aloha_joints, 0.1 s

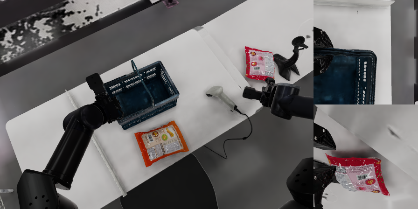R joints -29 -75 80 -79 -42 33 -25, 304 -708 41, 40 -60 -69, 51 -48 71, 31. L joints -78 15 -94 -58 127 34 47, 596 22 154, 38 -7 -92, -10 -99 4, 12. Camera 225 17 1068, 27 -17 -95, -54 -84 0
[-1.359, 0.256, -1.639, -1.009, 2.209, 0.597, 0.822, 0.13, -0.510, -1.316, 1.404, -1.379, -0.741, 0.574, -0.444, 0.32]

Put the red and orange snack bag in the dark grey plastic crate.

[-1.356, 0.257, -1.640, -1.009, 2.209, 0.596, 0.824, 0.00, -0.533, -1.227, 1.411, -1.217, -0.686, 0.537, -0.349, 0.32]
